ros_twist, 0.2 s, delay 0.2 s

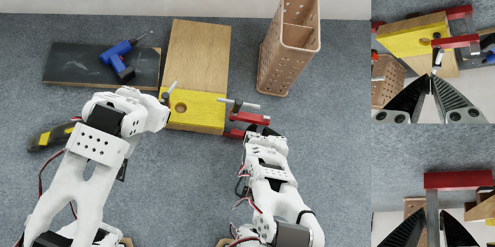R 228 -143 48, 70 -15 -69, 15 99 -6, 11. L 217 48 159, 54 -20 -82, 34 94 -1, 0. Camera 3 5 560, 42 -3 -91, 3 -100 5

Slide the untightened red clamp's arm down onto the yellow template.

right_twist: {linear: {x: 0.010, y: 0.032, z: -0.004}, angular: {x: 0.01, y: 0.00, z: 0.14}}
right_gripper: {position: 0.000}
left_twist: {linear: {x: 0.045, y: -0.129, z: -0.007}, angular: {x: 0.00, y: -0.01, z: -0.39}}
left_gripper: {position: 0.000}
